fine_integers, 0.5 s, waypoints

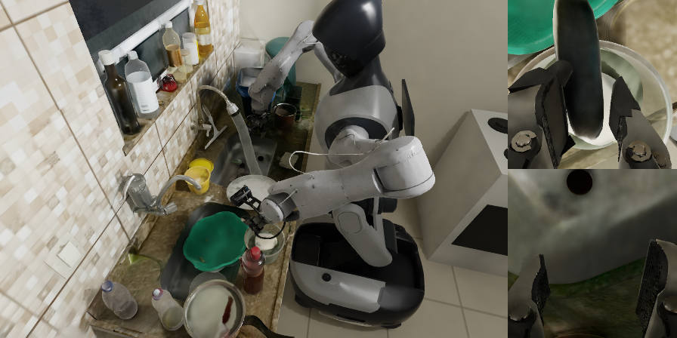R 406 -189 176, 4 2 -100, 88 -47 2, 58. L 267 410 269, 35 -24 -90, -48 -87 5, 21. Camera 136 983 1129, 17 -69 -71, -97 -25 1
40602,-18872,17615,26910,16115,621,5786,26656,41044,26949,28363,-7158,6168,2137

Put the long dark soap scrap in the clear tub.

40146,-17202,11146,26226,16843,-343,5740,23193,44534,24340,28946,-6352,6540,0
